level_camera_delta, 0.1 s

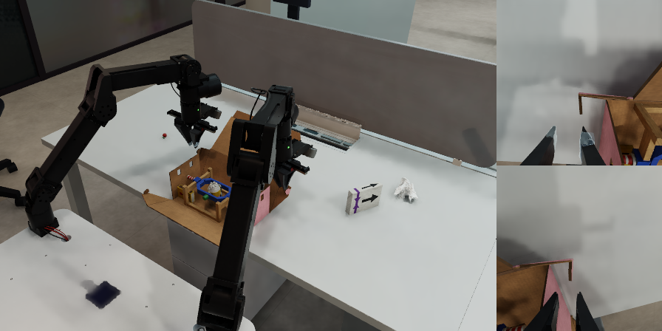R 90 732 954, 8 99 -9, 65 -12 -75, 15. L -167 728 1157, -1 100 2, 81 2 -59, 20. Camera 833, 0 57 82, 100 0 0

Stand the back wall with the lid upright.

R498499499499500501501 L499502496497501501501
